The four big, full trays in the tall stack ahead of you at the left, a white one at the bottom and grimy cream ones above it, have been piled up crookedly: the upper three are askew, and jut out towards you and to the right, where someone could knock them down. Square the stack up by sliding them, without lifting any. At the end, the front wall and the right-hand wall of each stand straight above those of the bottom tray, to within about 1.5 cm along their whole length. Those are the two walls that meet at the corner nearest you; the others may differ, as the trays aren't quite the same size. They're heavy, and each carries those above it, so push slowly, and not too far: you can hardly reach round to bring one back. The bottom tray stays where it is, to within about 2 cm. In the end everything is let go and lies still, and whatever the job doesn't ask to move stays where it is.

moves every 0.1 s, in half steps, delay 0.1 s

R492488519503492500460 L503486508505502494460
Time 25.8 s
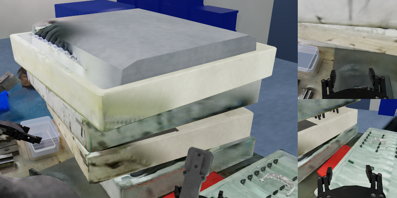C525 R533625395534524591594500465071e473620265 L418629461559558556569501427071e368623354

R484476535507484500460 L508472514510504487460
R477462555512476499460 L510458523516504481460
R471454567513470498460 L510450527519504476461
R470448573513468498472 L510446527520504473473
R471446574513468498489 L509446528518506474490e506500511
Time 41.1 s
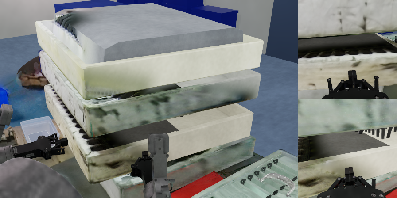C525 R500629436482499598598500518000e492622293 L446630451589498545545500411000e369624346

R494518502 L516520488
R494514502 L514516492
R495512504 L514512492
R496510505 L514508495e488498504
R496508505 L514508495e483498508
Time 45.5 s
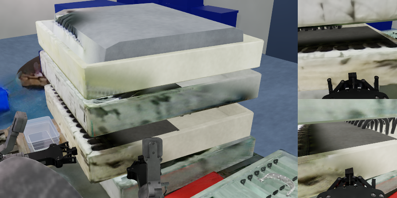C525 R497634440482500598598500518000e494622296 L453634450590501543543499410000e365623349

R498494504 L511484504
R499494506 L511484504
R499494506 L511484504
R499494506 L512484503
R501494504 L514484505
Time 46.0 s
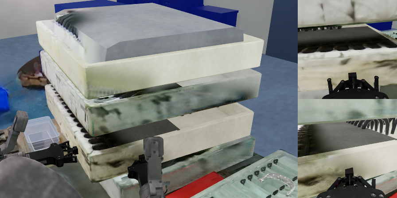C525 R498633440482500598598500518000e494622297 L454634450590501543543499410000e365623349

R502494506 L514484505e497498510
R502496506 L514484505e496498508
R501496504e511496504 L512484503503500498500
R501496504e512496503 L512484503
R501496504 L512484503
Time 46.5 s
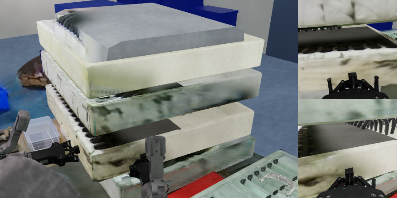C525 R499633441482500598598500518000e495621298 L455634451590501544544499410000e365623350

R502496506500498500500 L514484505
R502496506 L515484504
R501496504 L515484504502498499500
R501496504 L514484502
R501496504 L514484502
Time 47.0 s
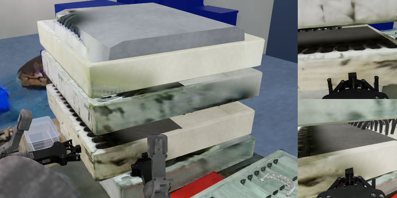C525 R500633442481500598598500519000e497621299 L456634452589502545545500411000e365623351

R501498504 L512484503
R502498506 L514484502
R502498506 L514484502
R502496506500498500500 L515484504
R501496504 L515484504
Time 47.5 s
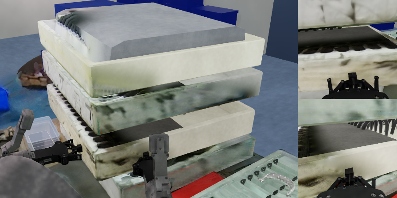C525 R501633443481500598598500519000e497620300 L457633453589502545545500411000e366623351

R501496504 L514484502
R501496504 L514484502e497498510
R504496505 L515486504e497498510
R502496503 L514486502
R501496504 L514484502502500496500
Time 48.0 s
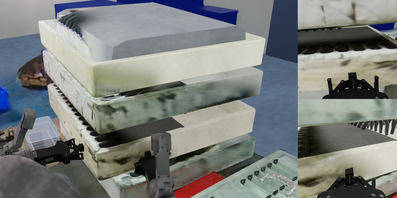C525 R502633444481500598598500519000e498620301 L458633453589501545545500411000e366623352

R501498504 L514486502
R502498506 L515486504
R502498506500498500500 L515484504
R501496504 L515484504
R501496504 L514486502
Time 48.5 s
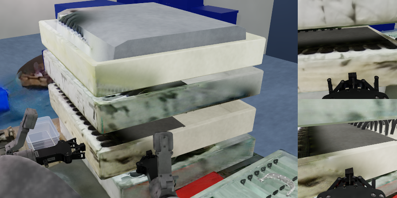C525 R503633445480501598598500520000e499620302 L459633454589501545545499411000e366623353

R501496504 L514486502
R502496503 L514486502502500499500
R504498505 L515484504
R504498505501498502500 L515484504
R504496505 L515484504
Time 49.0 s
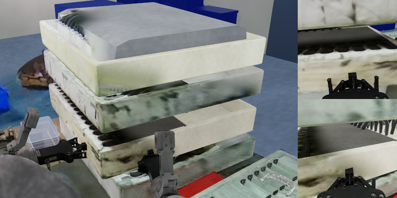C525 R504633446479500598598500521000e499619303 L459633454589502546546499411000e367623353

R501496504 L514484502502498496500
R501496504 L514486502
L513486500e496498508
L510486500e494498509
L509486498
